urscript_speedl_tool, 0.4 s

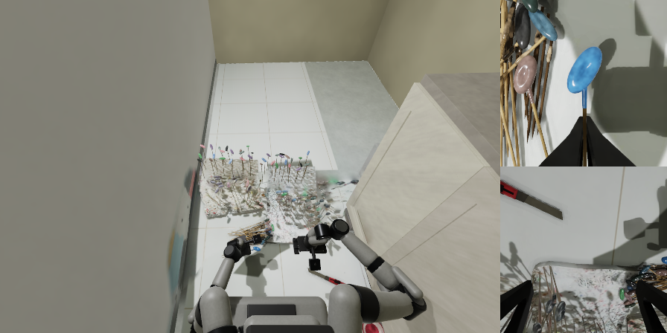R 236 1070 394, -1 100 -1, -100 -1 -2, 89. L -31 1275 474, 36 93 8, 23 0 -97, 3. Camera 1329, -1 77 64, 100 2 0

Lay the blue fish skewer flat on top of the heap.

speedl(in_tool([0.000, 0.000, 0.000, 0.00, 0.00, 0.00]), a=5) # right
rq_move(3) # right
speedl(in_tool([-0.042, -0.063, -0.012, 0.09, 0.00, -0.22]), a=5) # left
rq_move(255) # left
